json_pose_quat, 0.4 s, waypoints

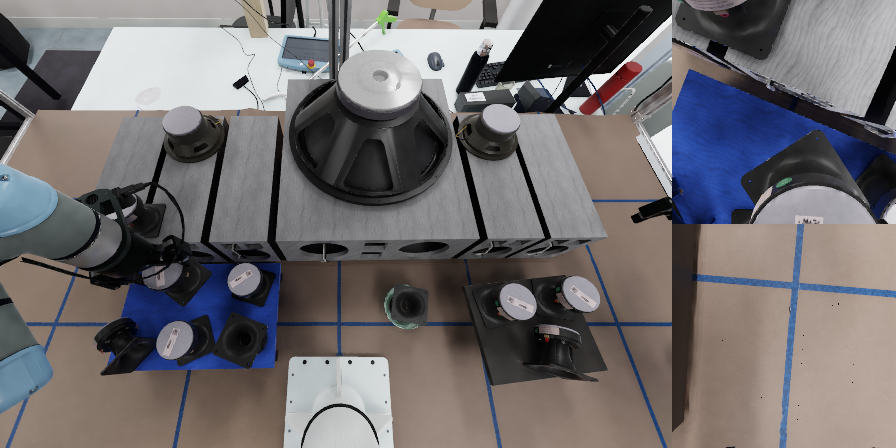R 443 -808 186, 0 -3 -100, 7 -100 3, 88. L 293 352 269, 0 0 -100, 44 -90 0, 82. Camera 165 11 811, 39 -1 -92, -1 -100 1
{"right": {"position": [0.443, -0.808, 0.186], "rotation": [0.016, 0.999, 0.033, 0.001], "gripper": 0.088}, "left": {"position": [0.293, 0.352, 0.269], "rotation": [0.001, -0.974, -0.225, 0.000], "gripper": 0.082}}

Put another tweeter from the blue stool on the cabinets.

{"left": {"position": [0.291, 0.352, 0.311], "rotation": [0.002, -0.954, -0.301, 0.000], "gripper": 0.041}}
